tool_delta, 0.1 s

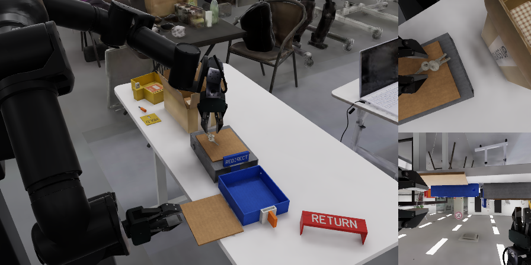R -64 708 669, 93 -1 37, -1 -100 0, 31. L 39 659 1003, 0 100 0, 100 0 -2, 28. Camera 761, 0 56 83, 100 0 0

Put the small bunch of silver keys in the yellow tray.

R500500500500500500499 L501500512500500500499
